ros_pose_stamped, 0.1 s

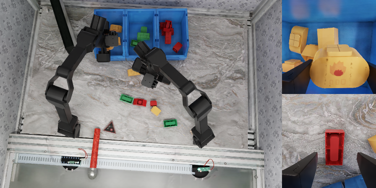R 280 -60 79, 0 -1 -100, 34 94 -1, 48. L 428 164 90, 35 -21 -91, -94 -8 -34, 59. Camera -53 -26 1223, 20 1 -98, 6 -100 0
right_pose: {position: {x: 0.2800, y: -0.0603, z: 0.0794}, orientation: {x: 0.175, y: 0.985, z: -0.003, w: 0.001}}
right_gripper: {position: 0.0482}
left_pose: {position: {x: 0.4278, y: 0.1635, z: 0.0900}, orientation: {x: -0.705, y: 0.678, z: -0.204, w: 0.045}}
left_gripper: {position: 0.0590}

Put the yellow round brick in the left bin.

right_pose: {position: {x: 0.2803, y: -0.0611, z: 0.0718}, orientation: {x: 0.177, y: 0.984, z: -0.003, w: 0.002}}
left_pose: {position: {x: 0.4303, y: 0.1633, z: 0.0871}, orientation: {x: -0.703, y: 0.678, z: -0.206, w: 0.047}}
left_gripper: {position: 0.0182}
